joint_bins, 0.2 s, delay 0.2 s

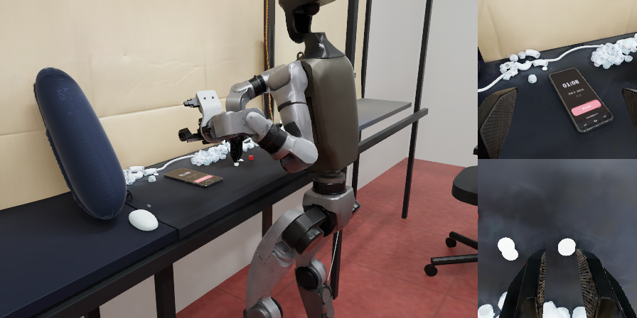R joints -89 -14 89 36 -25 -48 60, 256 16 23, 0 -1 -100, -36 93 -1, 23. L joints 17 19 73 -38 -20 45 -83, 162 280 170, 89 -35 -29, -36 -93 2, 82. Camera -557 996 404, 61 -74 -29, -77 -63 -1

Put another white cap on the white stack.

131 121 128 131 109 118 111 73 128 128 128 128 128 128 128 255
